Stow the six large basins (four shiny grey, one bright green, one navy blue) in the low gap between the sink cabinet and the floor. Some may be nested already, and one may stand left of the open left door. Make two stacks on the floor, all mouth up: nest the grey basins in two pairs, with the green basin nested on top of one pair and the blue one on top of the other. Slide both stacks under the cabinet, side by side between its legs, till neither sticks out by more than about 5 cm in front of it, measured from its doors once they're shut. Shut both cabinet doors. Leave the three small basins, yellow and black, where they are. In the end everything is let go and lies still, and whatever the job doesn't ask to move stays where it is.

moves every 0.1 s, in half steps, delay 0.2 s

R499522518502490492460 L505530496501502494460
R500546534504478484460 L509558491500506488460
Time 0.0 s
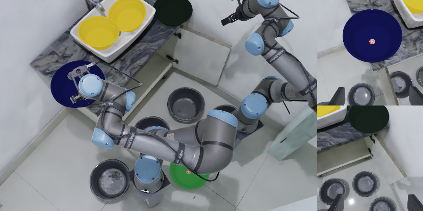C564 R585780499475587543587500550088 L425785404474588539584501554087

R499584564508462473460 L517604486500510479460
R500602575509454466460 L520626484502512476460
R499616589509448462460 L524646481503514470460
R502616588508446461460 L524644481505514471460
R501616590506446460472 L524644481503514470471
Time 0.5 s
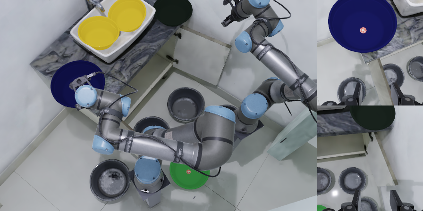C564 R584797512481589542568481571028 L428807401491591541587487547029

R502616588506446460488 L524646481505514471485
R501618590505446462500 L526646482505514471500
R502618588502444462500 L524646481505514471500
R502618588501444462500 L523646483505512471500
R500618587501444462500 L523646483505514471500
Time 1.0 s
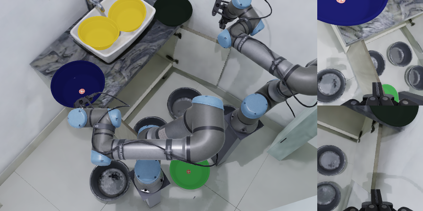C564 R584823532491591540524463590000 L434839396517588544586466537000

R501616590500446463500 L527646483506512472500
R500618587499446465500 L527646483506514472500
R502618588496448466500 L529646484508512473500
R501618585496448466500 L528646486508512473500
R501618585495448468500 L531644490507510474500
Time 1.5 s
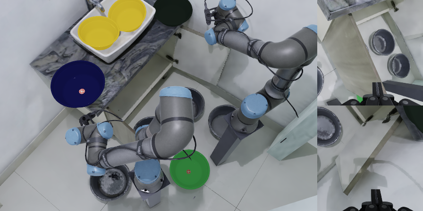C564 R584850551501593537473464590000 L439872393540580545580445526000

R500620582495448468500 L533644490505512473500
R502622583494452469500 L539642496506512476500
R501622581493454471500 L542642498508510477500
R504626575494458474500 L550638509506508481500
R503628570493462476500 L557634517505506482500
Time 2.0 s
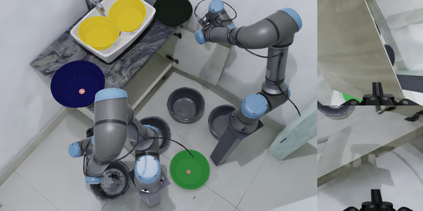C564 R584877570510593535434480572000 L447905391558568545569430516000

R503622557495474484500 L561588534503504490500
R503612545497484489500 L562546541
R504590525497492496500 L551508540
R502574517 L542504532502500501500
R502554508 L533500527
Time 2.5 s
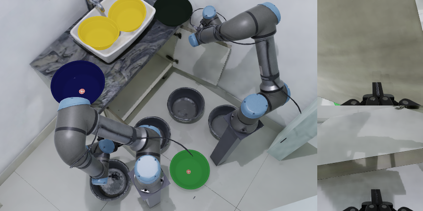C564 R584903582515593534419491558000 L460922398565562545564424512000

R499546506 L533500527501498503500
R497526494496502503500 L541500541502498505500
R492512482494502506500 L549500552503496506500
R490500472491504509500 L565500577506496510500
R489498471491504509500 L571502591507492513500
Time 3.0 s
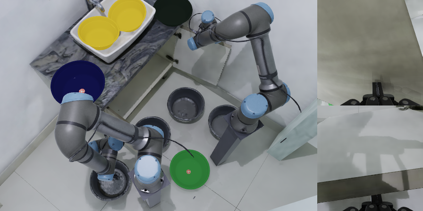C564 R584912582513594532419491558000 L468922406562564546567426512000

R482498458485506515500 L571500607508492518500
R474500443480506519500 L565500611509490521500
R461500426476510528500 L553500616512490525500
R453502419475514529500 L548502620513488526500
R442504414475518534500 L533502623514486528500
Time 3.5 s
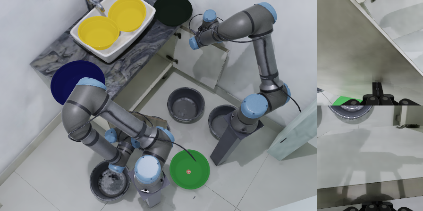C564 R579912571503598520423489563000 L482923429549568554576436512000

R440504414475520534500 L527500626516484529500
R433506418476522535500 L515500627517484535500
R429506422478524536500 L508500627519484536500
R420510426481528535500 L496500628520482538500
R412512427483528536500 L490500627522480539500
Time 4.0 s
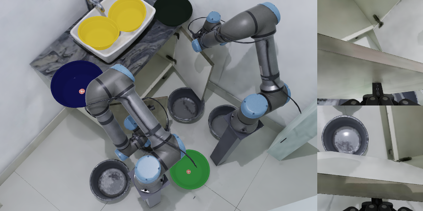C564 R565913552478597503438484577000 L487923457524570568588455515000

R405516432483530536500 L482500616521482537500
R401516435484532537500 L479500605520484534500
R395518442483536536500 L471500594519484531500
R391518445485536535500 L470500593521484532500
R385520455485536535500 L464500587519484531500
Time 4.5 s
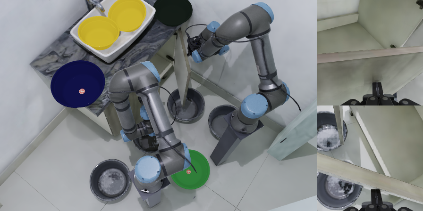C564 R544916538451587500464480591000 L483923483495560580595478522000

R382520461485536535500 L462500586518486533500
R390520472486532533500 L457498583520484534500
R400518479487528532500 L453498581522484535500
R408518488489526528500 L468500551515490522500
R409518491489526528500 L486502522507496508500
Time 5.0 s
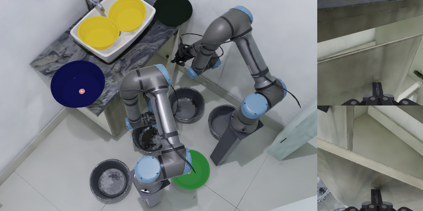C564 R519920530430571507495485599000 L474922502471542586594499533000

R408516497489526528500
R409516500489524528500
R408516506489524528500
R410518510489522528500
R443512508492514519500
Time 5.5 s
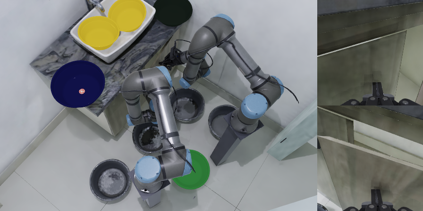C564 R498923530418555517517495598000 L472922505468539586594501534000

R476508503495506509500
hold
hold
hold
hold
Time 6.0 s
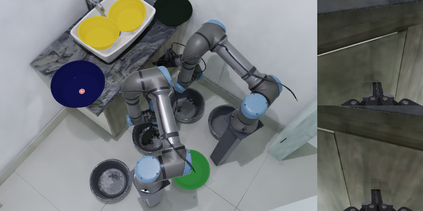C564 R491925531415549520523500597000 L472922505468539586594501534000

R528500495502498496500 L499502472496500495500
R554500489502496492500 L499506444492500489500
R595522484503492481540 L484526405486498476540
R612542486505490475540 L468542391483498468540
R626568487504486468540 L456560380477494462540
R621574487505484466531 L454566384476494460532
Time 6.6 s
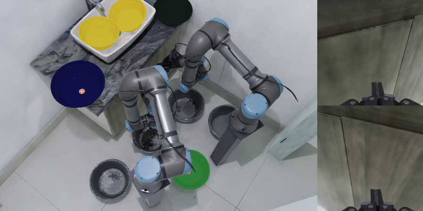C564 R505929528420557518519496598016 L470927491473549583593492535014

R616584488503482465517 L455576382476492460520
R616586488503482465505 L453578383476490460508
R615590490501482464500 L454578384477488462500
R617594487501480464500 L453578383477488462500
R613598489500480466500 L455580382479488463500
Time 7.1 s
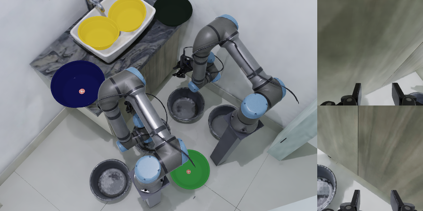C564 R531947525436576510504491599046 L459943465486569571585472545046

R613598489499478468500 L457580383478486465500
R611600488498478467500 L459580384477484467500
R611598488496478466500 L457578383479484468500
R610600487496478466500 L457578383480482471500
R610600487495478468500 L460576382481482472500
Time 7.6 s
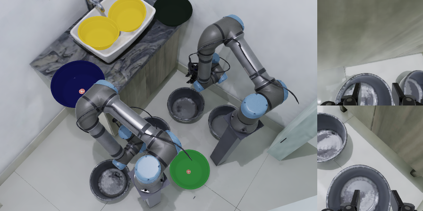C564 R556969522457590500484493599046 L449961439499582557570459559046

R610602487494476469500 L462576381479480475500
R610602487491476470500 L462574379481480476500
R607602488491476470500 L463574380482480479500
R605602487491476470500 L461574380484478480500
R605602487489476471500 L463574380485478482500
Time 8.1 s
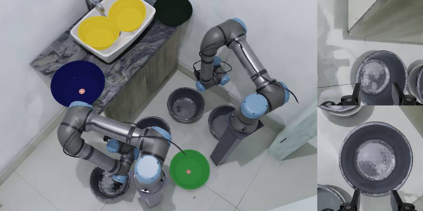C564 R580992520481598489466504594046 L440978412508589545551457575046

R606604485488476473500 L463572377485478485500
R603606483487478474500 L465572376486478488500
R599608481488478475500 L465570376488478489500
R592610482487480477500 L467570377487478491500
R587610479488482480500 L467568377489478492500
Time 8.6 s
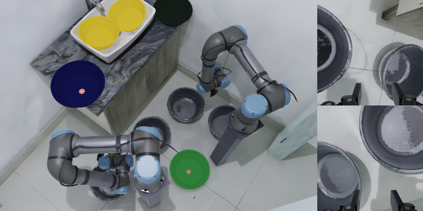C564 R603999516505598479452521585046 L431994384512592537532461587046

R563594480492488486500 L468568375489476494500
R545576481493494492500 L469568374493476496500
R519540490 L469568374494476499500
R510516494 L470568376494478499500
L470570376495478502500
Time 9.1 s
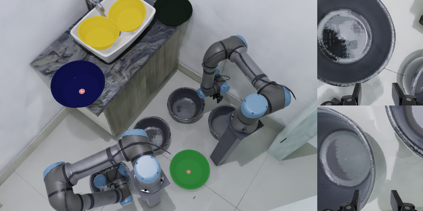C564 R616999513517595474448531579046 L424999356509594532514467593046

L472572377496478503500
L471576382499478506500
L472578389499480506500
L479572422500486504500
L487566452501490503500
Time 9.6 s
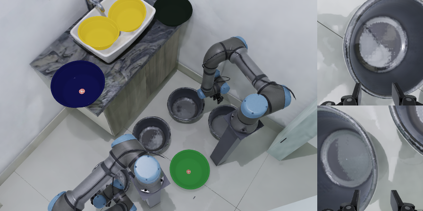C564 R616999512517595474448531579046 L417999329501595531498469595046

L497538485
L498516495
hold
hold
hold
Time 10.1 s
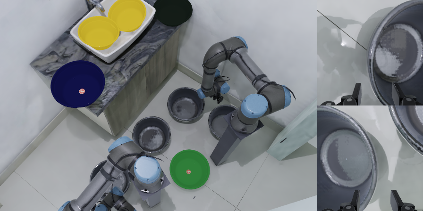C564 R616999513517595474448531579046 L415999323498595531494469595046

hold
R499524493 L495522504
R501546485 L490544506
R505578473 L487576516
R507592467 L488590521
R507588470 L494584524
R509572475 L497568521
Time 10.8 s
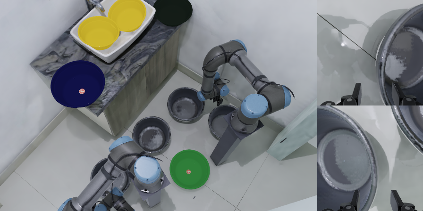C564 R617999510517595474448531579046 L413999325498595531494469595046

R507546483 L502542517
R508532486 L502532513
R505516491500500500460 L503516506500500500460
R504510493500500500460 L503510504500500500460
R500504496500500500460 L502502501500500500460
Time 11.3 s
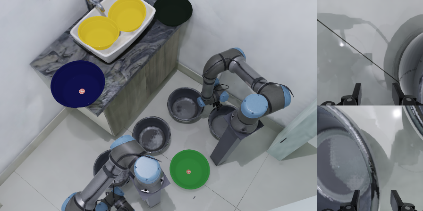C564 R618999507517595474448531579044 L412999328498595531494469595044

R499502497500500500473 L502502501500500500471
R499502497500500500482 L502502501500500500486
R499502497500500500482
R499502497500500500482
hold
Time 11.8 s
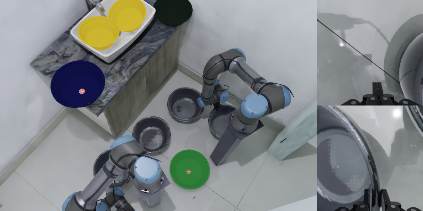C564 R618999506517595474448531579019 L413999328498595531494469595000

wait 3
L502472508500500500540
L505444516500500500540
L512428545500500500540
L517438564500500500532
L522478585500500500520
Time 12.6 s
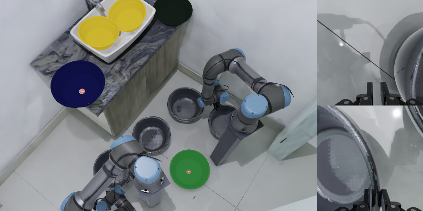C564 R618999506517595475448531580019 L414999332498595531494469595025

L523512588500500500508
L512548566
L508558543
L499552518
L501538514
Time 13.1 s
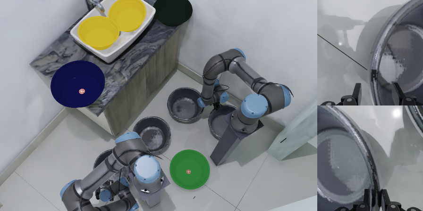C564 R618999506517595475448531580019 L417999347498595531494469595046

L501518507500500500460
L501508503500500500460
L502500501500500500460
L500500500500500500471
L500500500500500500483
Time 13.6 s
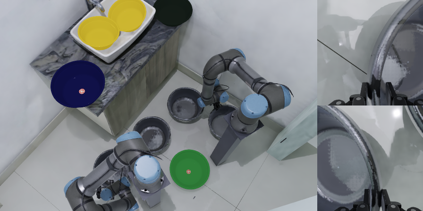C564 R618999506517595475448531580019 L418999349498595531494469595016

L500500500500500500483
L500500500500500500483
hold
R501486498505500503490 L500484500494500499490
R501472498508500507490 L500470500489500499490
R500444500517500511490 L501444498480500498490
R496430507522500514490 L497432496475500500490
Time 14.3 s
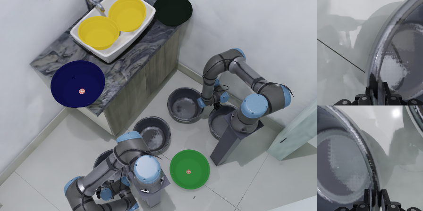C564 R619999505516596477447528580019 L418999349499596528494472596016

R497402505531500519490 L497404496464500499490
R498386508535500524490 L496386495456500497490
R499372506538500526490 L496372495452500496490
R495372509538500526490 L496372495454500497490
R472376521525504516490 L509372516470498500490
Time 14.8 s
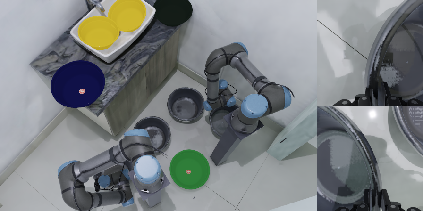C564 R618999506501600500445501583019 L418999348501600500494500600017

R449380536511508508490 L523372538488498500490
R421390553502512501490 L541378559499496502490
R416398554500516500490 L547384564
R406406560500520500490 L559392571500494500490
R403410561500524500490 L565398572
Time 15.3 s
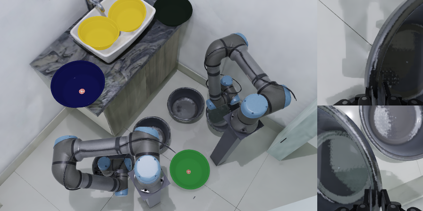C564 R606999514494599511451487586018 L424999357501599487492513599017

R395422563500530500490 L577408576500492500490
R392430564500536500490 L584414576499494502490
R386452570500546500490 L593426576500492500490
R383466575500554500490 L596432578502492501490
R383482580500558500490 L605446578500492500490
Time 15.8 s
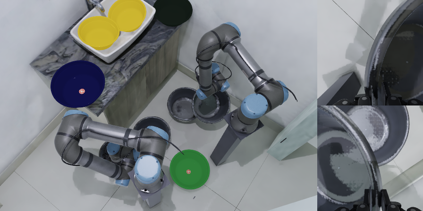C564 R584991527497599512474488596018 L442985373502599487487513598017

R387484582500556500490 L612454579500492500490
R414500565500540500490 L615470577500492500490
R439514549500524500490 L618478576500490500490
R474516522500508500490 L622492574500490500490
R491510509 L621500575500490500490
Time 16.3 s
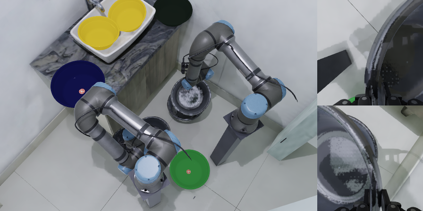C564 R562990543501599512510488599018 L467976390503599488480513597017

L618516576502488501490
L614524579502488501490
L610538583500486500490
L602544588500486500490
L563548601500484500490
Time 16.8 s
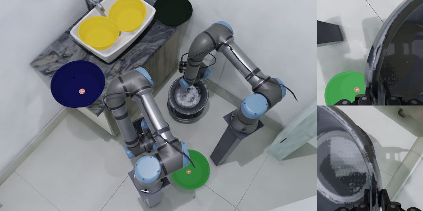C564 R560991544501599512511488599019 L494980407504599488472513595017

L526544610502482501490
L486538588500486500490
L472530560500490500490
L476518523
L489508508
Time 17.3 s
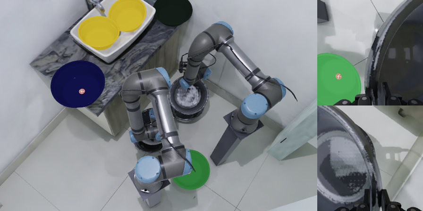C564 R560991544501599512511488599018 L499990427505599488461513591017

hold
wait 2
R503528504495502502490 L501530494505500503490
R503556506488502500490 L501558489513500505490
R506598510478504502490 L500598484521500507490
R508616511474504502490 L499614481526500510490
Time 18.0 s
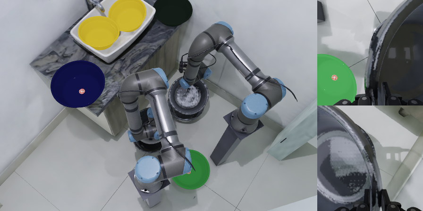C564 R561995545501600509512491599018 L498995427504600492460509591017

R508626514471504502490 L500626479526500510490
R506624515472502501490 L504624480526500512490
R503618515474500502490 L507618483522500510490
R501616514476500503490 L507616483522500510490
R502610513476500503490 L506610485522500510490
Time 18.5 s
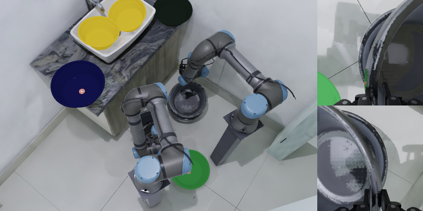C564 R562999548500599488514511598018 L498999423496599511460488591017

R502608513476500503490 L506608485522500510490
R503584511483500502490 L504584489517500507490
R501564507487500502490 L503564490511500504490
R501544503493500501490 L503544495505500503490
R500540504 L503540495
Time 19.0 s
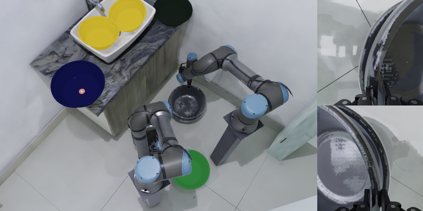C564 R563999551498596474513526596018 L499999420490596526462473588017

R502524501 L502524496
R499510502 L501510498
hold
hold
R501490503500500500514 L501492498502500501514
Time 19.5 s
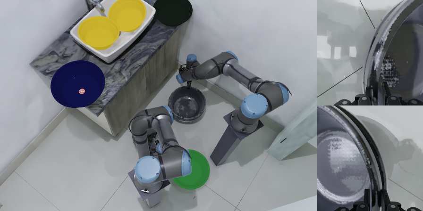C564 R563999551498596472513528595019 L500999419489596527462471588017

R500482504500500500512 L502482496502500501513
R500458512500500500512 L503456490502500501513
R498438520 L503438490500500500505
R495424477500496500516 L492402493500498500516
R487422431499492502516 L478380502500496500516
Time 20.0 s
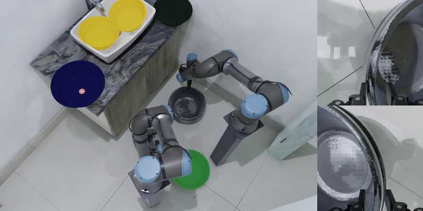C564 R563999552498596471513529595031 L500999417489596527462471588029

R482440383499490502514 L464360508500494500515
R478456374499488502500 L458358509500492500500
R479474363500488500500 L454358509502490501500
R477478362500488500500 L453358511502490501500
R478484360499488502500 L450360512502490501500
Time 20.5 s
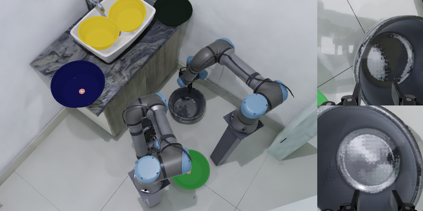C564 R561999529500595470506530595046 L494999417488596526458471586046

R478488360499488502500 L450360512500490500500
R478490360497488501500 L450360512502490501500
R479492359498488499500 L450360512502490501500
R479494359497488501500 L449360513502490501500
R479498359499488502500 L448360512500490500500
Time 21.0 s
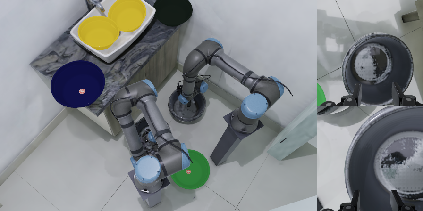C564 R557999497503595469497531595046 L483982419485596525451471582046

R483502356497488501500 L448360512500490500500
R484504354497488501500 L449360511502490501500
R484506354497488501500 L449362511502490501500
R484510354497488501500 L449362511502490501500
R486516355497488501500 L446362511502490501500
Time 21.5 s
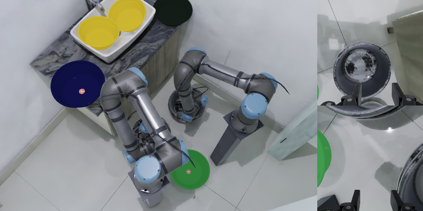C564 R553999465505595468488532594046 L471951422483595524445470578046

R488520355497488501500 L446360511502490501500
R490530360497490501500 L446360511502490501500
R492540365498490499500 L446360511501490503500
R495548401 L446362511501490503500
R498550433 L446362511501490503500
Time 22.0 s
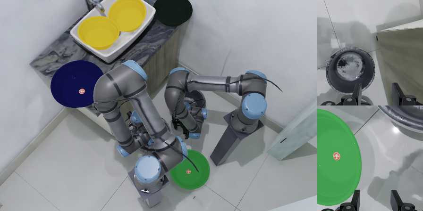C564 R551999433507594467480534592046 L460920424481595523439470573046

R499532472 L446362511502490501500
R501514487 L443360512502488501500
L442360514502488501500
L442360514504488502500
L440362513504490502500
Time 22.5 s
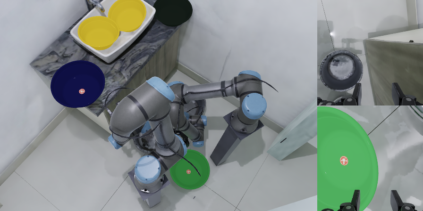C564 R551999425508594467479534592046 L448889426478595522433469568046

L440364513504490502500
L438364514501490503500
L439366515501488503500
L434370516501488503500
L431374517502488501500
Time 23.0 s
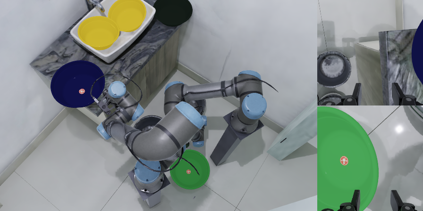C564 R551999425508594467479534592046 L434859429475594521428467562046

L436418517502490501500
L444458519502492501500
L470496513
L485496507
hold
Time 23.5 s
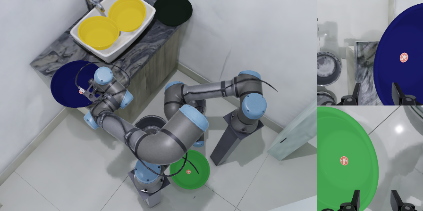C564 R551999425508594467479534592046 L422843433473594520424466556046

hold
R499522493 L493520505
R500544484 L487542511
R501576473 L480572519
R506590469 L479586522
R507586470 L480580519
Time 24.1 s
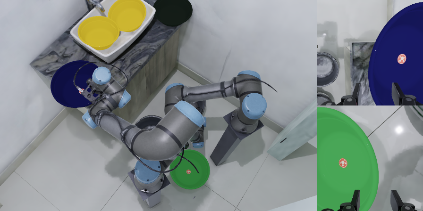C564 R550999423508594467478534592046 L419849435472594520425466556046

R511568476 L483566514
R510544485 L489542508
R508532490 L493532505
R505516496500500500460 L497514501500500500460
R505508498500500500460 L500508500500500500460
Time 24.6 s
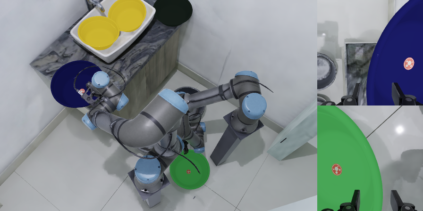C564 R550999418508594467478534592046 L416862438472594520425466556046

R504502500500500500460 L500502500500500500460
R504502500500500500473 L500502500500500500471
R504502500500500500484 L500502500500500500484
R504502500500500500484 L501502498500500500484
R504502500500500500484 L501502498500500500484
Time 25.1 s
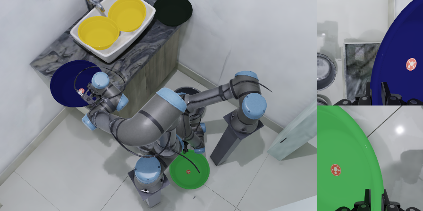C564 R551999417507594467478534591017 L416863438472594520425466556016

R504502500
hold
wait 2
R502486501503500499490 L502486496497500496490
R502470501507500499490 L503470495495500493490
R499444502515500501490 L502442492491500488490
